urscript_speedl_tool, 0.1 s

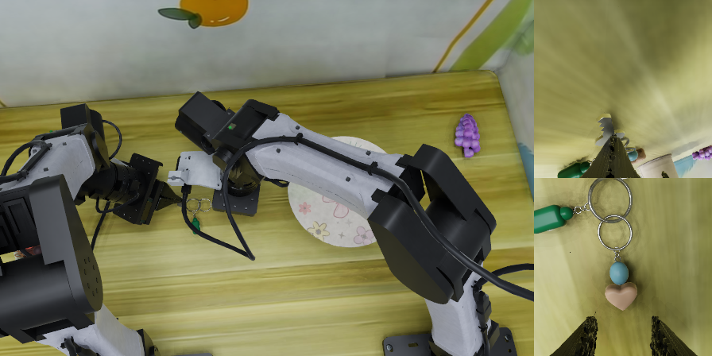R -53 794 277, -13 99 1, 12 1 99, 35. L -154 817 283, 59 81 8, 33 -33 89, 0. Camera 834, 0 93 36, 100 0 0

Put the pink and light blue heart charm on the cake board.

speedl(in_tool([0.000, 0.000, 0.000, 0.00, 0.00, 0.00]), a=5) # right
rq_move(160) # right
speedl(in_tool([0.000, 0.000, 0.000, 0.00, 0.00, 0.00]), a=5) # left
rq_move(255) # left
